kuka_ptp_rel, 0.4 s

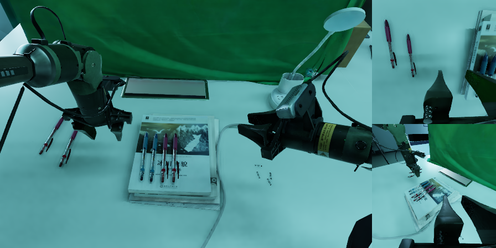R joints 14 85 -36 -69 -39 47, 335 -88 173, 57 72 -40, 78 -63 -1, 36. L joints -14 104 -75 4 57 -13, 369 237 80, 11 2 -99, 0 -100 -2, 55. Camera 5 53 518, 68 -2 -73, 2 -100 4

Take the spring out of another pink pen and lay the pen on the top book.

R: GRIP(36.3)
L: PTP_REL {A1 9.12, A2 2.51, A3 1.01, A4 -1.99, A5 -4.06, A6 9.95}
L: GRIP(55.8)
